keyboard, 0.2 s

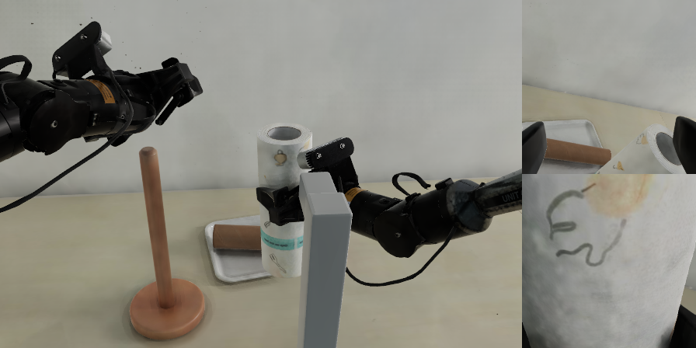R 37 371 613, -63 20 75, 77 1 64, 80. L -126 216 570, 37 30 88, 82 -55 -16, 87. Camera 613, 0 50 87, 100 0 0

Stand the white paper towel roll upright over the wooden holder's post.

R> a5 r28 x11 L> a13 f7 s21 i4 e1 j3 z3
